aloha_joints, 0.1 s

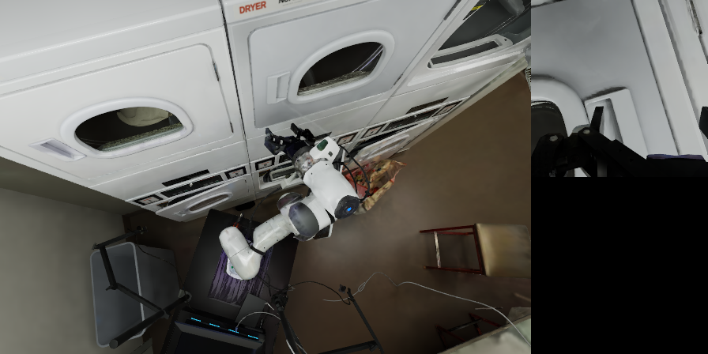R joints 136 -81 5 -88 -91 62 24, 417 -61 1661, 67 62 -40, -55 78 29, 83. Camera 53 -113 2376, 26 7 -96, 26 -97 0
[2.381, -1.411, 0.081, -1.540, -1.591, 1.077, 0.425, 1.00]

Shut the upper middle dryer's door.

done
